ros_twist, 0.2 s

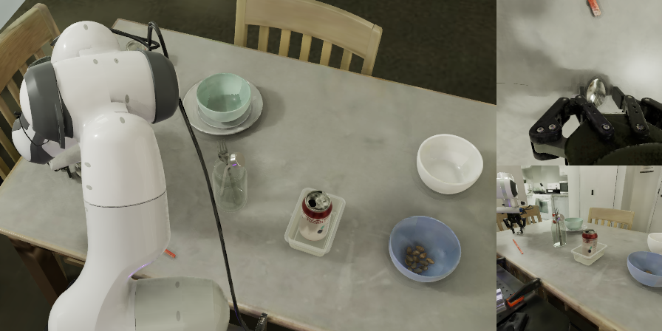R 420 403 15, 0 -1 -100, -69 73 0, 51. Camera -290 -264 1227, 56 19 -80, 32 -95 0

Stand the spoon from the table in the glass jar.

twist: {linear: {x: 0.000, y: 0.000, z: 0.000}, angular: {x: 0.00, y: 0.00, z: 0.00}}
gripper: {position: 0.050}
